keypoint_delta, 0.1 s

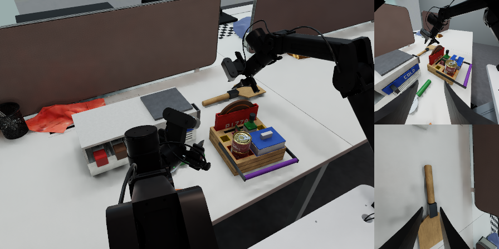R 174 543 872, -54 81 24, -33 -46 82, 33. L 14 462 482, 52 26 82, 84 1 -54, 49. Camera 631, 0 65 76, 100 0 0

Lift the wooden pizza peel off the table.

R500538509497499501485487500 L500500500504500497496500502
